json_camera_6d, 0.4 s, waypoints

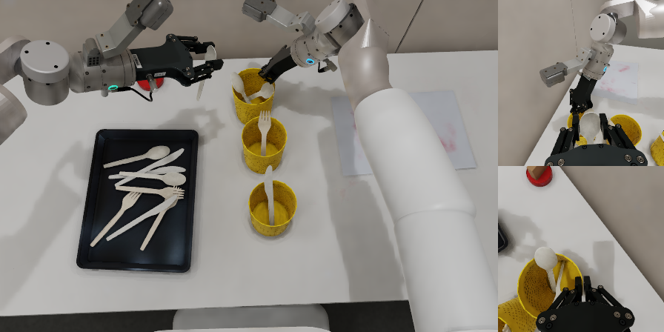R 32 -203 889, -47 8 88, 50 -79 34, 4. L -63 -184 687, 84 -23 49, 42 85 -32, 30. Camera 852, 0 -38 -93
{"right": {"position": [0.032, -0.203, 0.889], "rotation": [-0.723, -0.604, -0.337, 0.504, -0.793, 0.342], "gripper": 0.004}, "left": {"position": [-0.063, -0.184, 0.687], "rotation": [0.340, -0.474, -0.812, 0.421, 0.849, -0.319], "gripper": 0.030}}

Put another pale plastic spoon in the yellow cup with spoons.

{"right": {"position": [0.032, -0.203, 0.889], "rotation": [-0.722, -0.605, -0.335, 0.505, -0.793, 0.342], "gripper": 0.000}, "left": {"position": [-0.028, -0.198, 0.705], "rotation": [0.238, -0.375, -0.896, 0.360, 0.891, -0.277], "gripper": 0.000}}
